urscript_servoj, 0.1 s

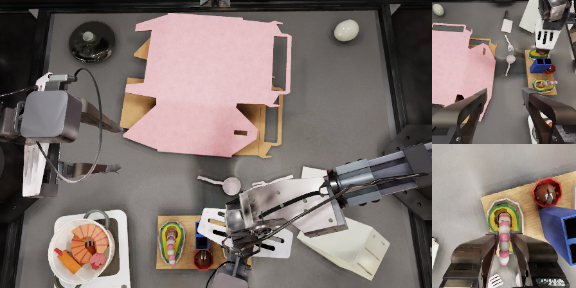R joints 14 19 6 12 62 -66, -140 -46 81, -22 3 -98, 26 96 -3, 13. L joints -2 -34 36 4 49 -2, 0 146 255, 0 -65 -76, -100 1 0, 47. Camera -107 -8 698, 24 1 -97, -1 -100 -1
servoj([0.2371, 0.3309, 0.1022, 0.2050, 1.0792, -1.1558]) # right
rq_move(193) # right
servoj([-0.0395, -0.5922, 0.6298, 0.0658, 0.8605, -0.0274]) # left
rq_move(24) # left

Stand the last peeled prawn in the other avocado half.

servoj([0.2387, 0.3308, 0.1199, 0.2051, 1.0740, -1.1579]) # right
rq_move(255) # right
rq_move(19) # left
